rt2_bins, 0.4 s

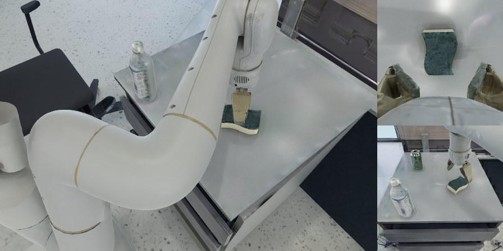R 568 -121 85, 9 -9 -99, 78 63 1, 116. Camera 170 -408 669, 34 45 -83, 80 -61 0

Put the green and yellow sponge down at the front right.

0 131 126 98 128 129 129 95
